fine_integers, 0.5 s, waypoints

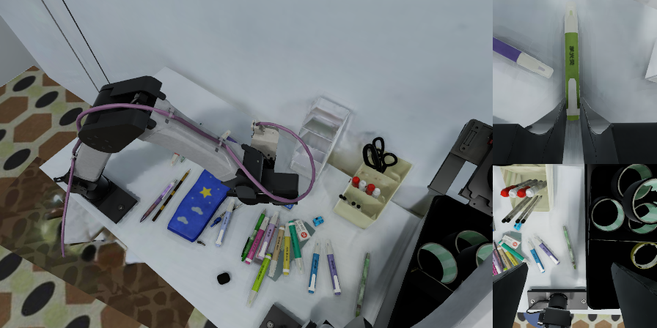R 281 -354 318, 49 -1 -87, 1 -100 1, 87. L 296 2 19, 76 31 -57, 38 -92 1, 13. Camera -36 -187 717, 40 28 -87, 58 -82 0
28079,-35366,31766,30287,209,7956,8700,29640,155,1905,-25837,-5217,-13619,1260

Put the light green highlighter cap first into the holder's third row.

28082,-35366,31770,30286,208,7959,8700,25378,-2983,12787,-30110,-9818,-11844,0
